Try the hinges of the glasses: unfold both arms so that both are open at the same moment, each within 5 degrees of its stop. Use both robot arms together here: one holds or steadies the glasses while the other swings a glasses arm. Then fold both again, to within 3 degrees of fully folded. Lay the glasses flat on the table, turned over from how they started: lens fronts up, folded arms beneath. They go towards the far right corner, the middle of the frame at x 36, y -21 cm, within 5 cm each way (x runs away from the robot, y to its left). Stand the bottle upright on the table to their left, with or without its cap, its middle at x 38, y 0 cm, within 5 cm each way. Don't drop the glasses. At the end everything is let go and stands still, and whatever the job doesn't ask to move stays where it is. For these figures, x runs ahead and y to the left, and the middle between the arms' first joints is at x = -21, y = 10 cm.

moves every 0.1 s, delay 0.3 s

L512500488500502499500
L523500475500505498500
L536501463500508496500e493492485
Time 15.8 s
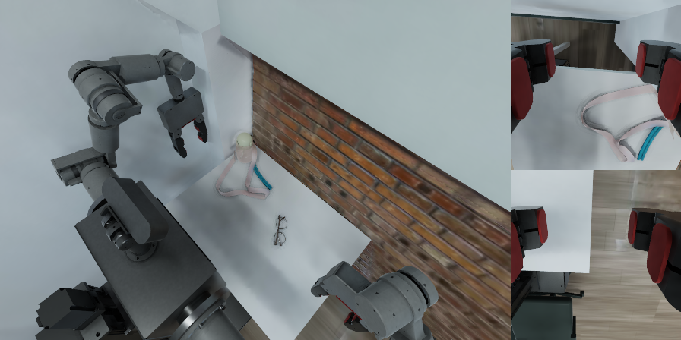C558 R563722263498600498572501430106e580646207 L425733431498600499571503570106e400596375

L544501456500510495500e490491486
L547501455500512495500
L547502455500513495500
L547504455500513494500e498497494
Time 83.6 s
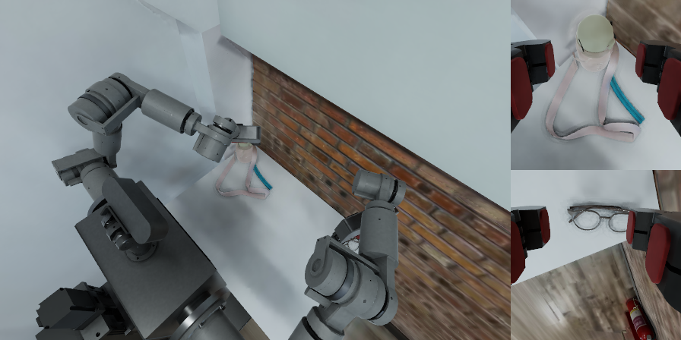C558 R591745321505600502593495536106e551622261 L485710420505583555600500491106e415603373

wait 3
R509504491501501501460
R520508483502502503460
R527516477502503503495
R528524475502504503500
R522528481501503503512
R516529487501502502500
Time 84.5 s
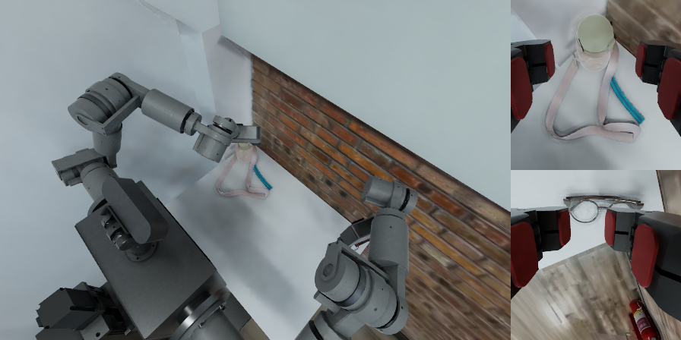C558 R596748316502600504594497534050e556623258 L485710420505583555600500491106e415603373

R507531494501501501505
R502531499500500500511
R500525501
R498519502
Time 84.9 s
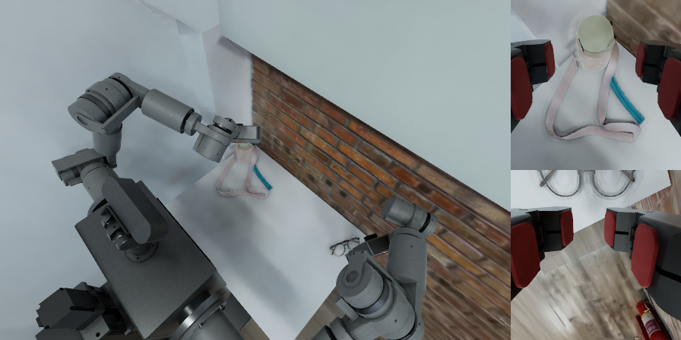C558 R606760308499600505596499529056e563629253 L485710420505583555600500491106e415603373

R498511504500500500508
R497506507500500500509
R495503510
R495501512
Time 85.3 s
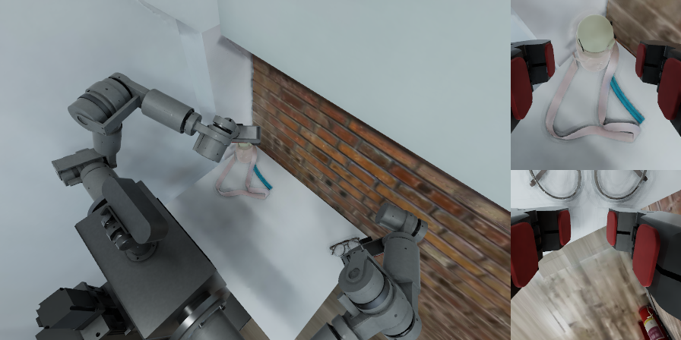C558 R604769309498600505595500530059e565634255 L485710420505583555600500491106e415603373

R494500514500500500513
R493500515
R493500515
R493501514500500500508
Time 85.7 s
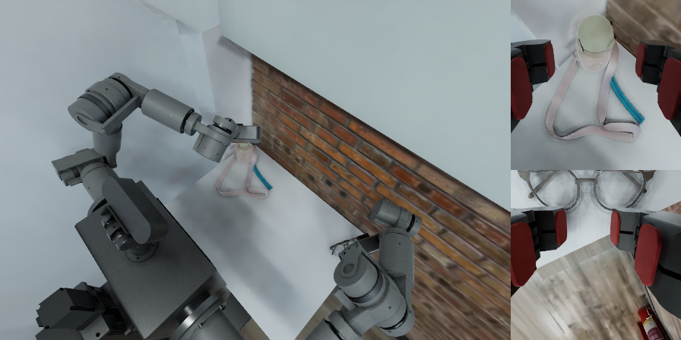C558 R603770313499600505595499530062e564636258 L485710420505583555600500491106e415603373

R493501514
R493500514
R494501510500500501505
R496500507
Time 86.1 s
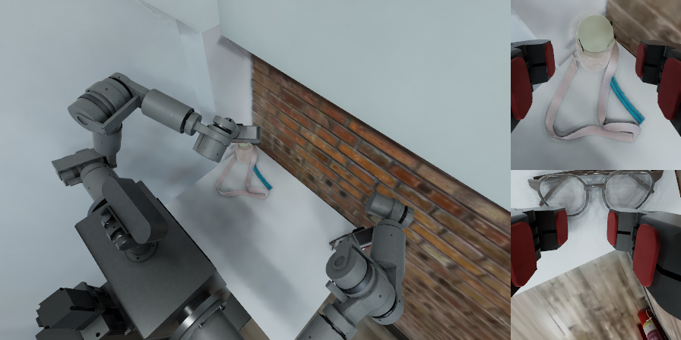C558 R601770319499600505596499530058e562638262 L485710420505583555600500491106e415603373

R499499501
R502498497500500500511
R503487495500500500505
R503475494
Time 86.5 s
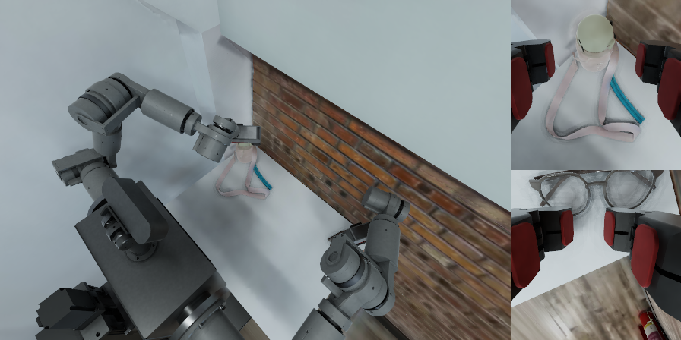C558 R599770323499600505596500529054e560641265 L485710420505583555600500491106e415603373

R498466499
R493461504500499499512
R483462510500500500540
R474465516500500500540e487486503
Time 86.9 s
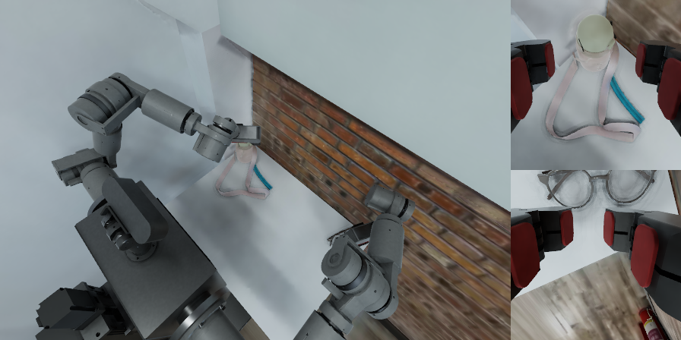C558 R599764320498600504596500529055e560637264 L485710420505583555600500491106e415603373

R471475518500500500519
R471483517500499500506
R480491512
R488496507
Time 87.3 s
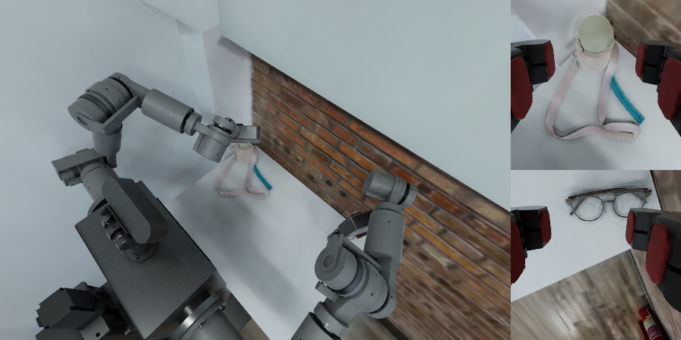C558 R591749326498600505596500529104e555631264 L485710420505583555600500491106e415603373

R495498504
R498499501
hold
hold
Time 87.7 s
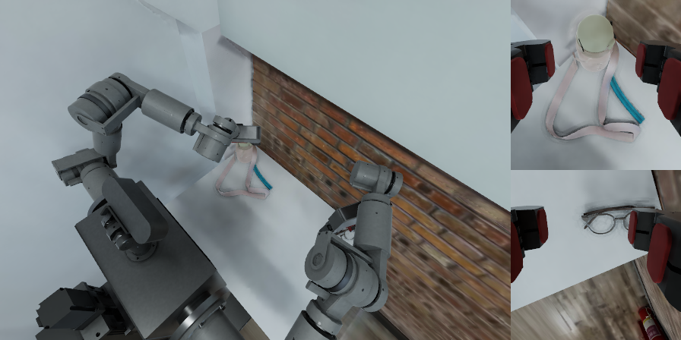C558 R584745330499600505595500530106e551628266 L485710420505583555600500491106e415603373

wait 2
L502517501499498500500
L504533502499496500500
L504538504500495500500
L504538505500494500500
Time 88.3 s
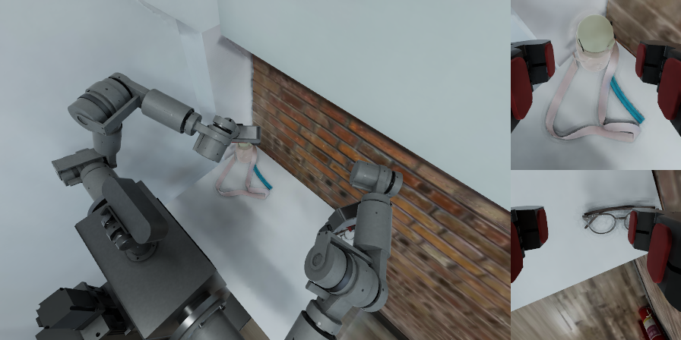C558 R584745330499600505595500530106e551628266 L486711420505584555600500492106e416604373

L503537507499495501500e520528520
L503536510
L501535514
L501533516
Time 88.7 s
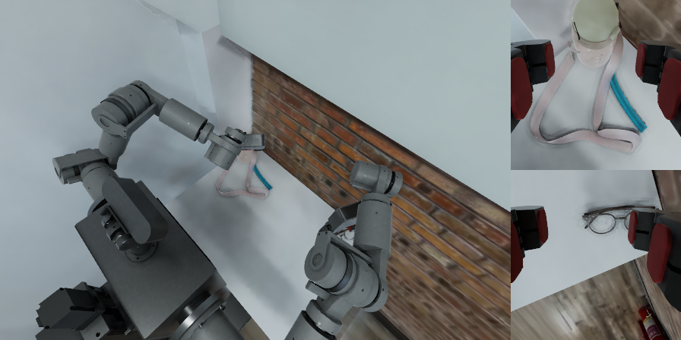C558 R584745330499600505595500530106e551628266 L487727422501584554600499499106e423612377

L500532517e507522523
L500531518e506525527
L500526518
L500520516
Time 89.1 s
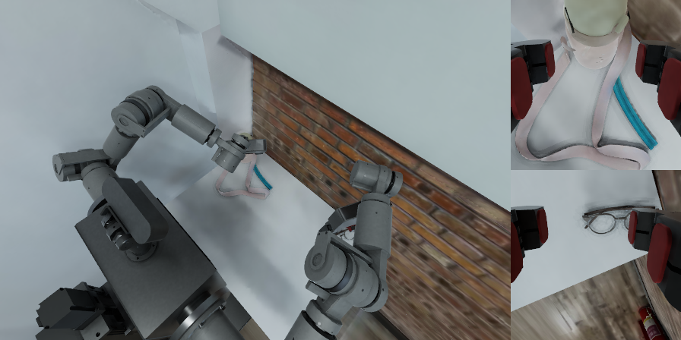C558 R584745330499600505595500530106e551628266 L488741428500584554600500500106e428620383

L499512516
L500505516e498513519
L500502512e498513518
L499501508
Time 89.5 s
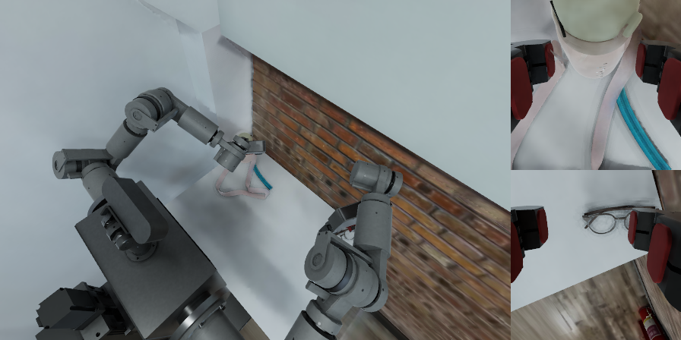C558 R584745330499600505595500530106e551628266 L488751436499584554600500501106e429627391

L500500504500499500466
L500500501500499500466
hold
L500500501500500500514
